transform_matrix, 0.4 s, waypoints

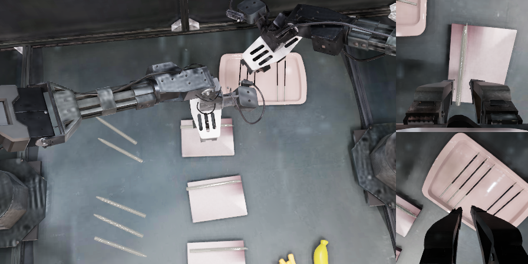R 249 -165 102, 13 18 -98, 53 -85 -9, 9. L 141 -15 47, 0 2 -100, -100 -4 0, 19. Camera -184 14 937, 32 -2 -95, -10 -100 -1
right matrix: 0.840 0.528 0.126 0.249 0.504 -0.845 0.178 -0.165 0.200 -0.086 -0.976 0.102; gripper: 0.009
left matrix: 0.038 -0.999 0.000 0.141 -0.999 -0.038 0.017 -0.015 -0.017 0.000 -1.000 0.047; gripper: 0.019

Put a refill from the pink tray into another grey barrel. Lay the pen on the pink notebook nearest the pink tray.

right matrix: 0.841 0.527 0.124 0.249 0.503 -0.846 0.178 -0.165 0.199 -0.087 -0.976 0.102
left matrix: 0.482 -0.876 0.008 0.135 -0.876 -0.482 -0.001 0.020 0.004 -0.007 -1.000 0.060; gripper: 0.025
